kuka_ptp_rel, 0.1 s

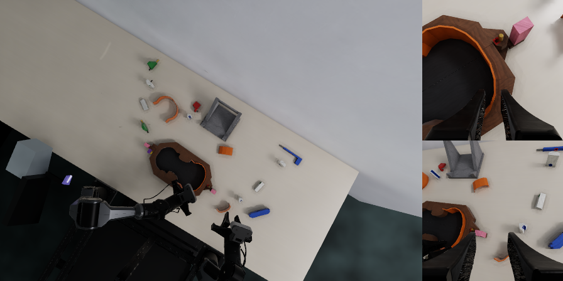R joints -9 55 -47 28 54 -23, 251 -256 241, 60 29 -75, 13 -95 -27, 37. L joints -65 108 -62 31 26 -54, 228 -63 67, 41 -29 -86, -59 -81 -1, 20. Camera 399 -84 1314, 7 5 -100, 50 -86 -1

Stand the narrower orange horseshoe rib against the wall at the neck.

R: GRIP(37.1)
L: PTP_REL {A1 1.90, A2 0.54, A3 -1.62, A4 -1.74, A5 1.46, A6 3.53}
L: GRIP(20.3)
